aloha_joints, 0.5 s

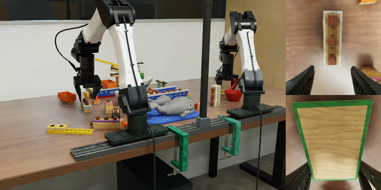R joints -31 129 93 -57 0 -4, 353 -457 18, -4 2 -100, -44 -90 0, 63. L joints 5 109 73 -39 4 13, 397 284 65, 26 -4 -97, -14 -99 0, 55. Camera -784 651 379, 86 -46 -24, -47 -88 0
[0.091, 1.896, 1.269, -0.689, 0.072, 0.235, 0.57, -0.539, 2.245, 1.624, -0.995, -0.005, -0.067, 0.66]

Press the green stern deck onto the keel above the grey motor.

[0.091, 1.896, 1.269, -0.689, 0.072, 0.235, 0.58, -0.400, 2.138, 1.640, -1.068, -0.005, -0.108, 0.53]
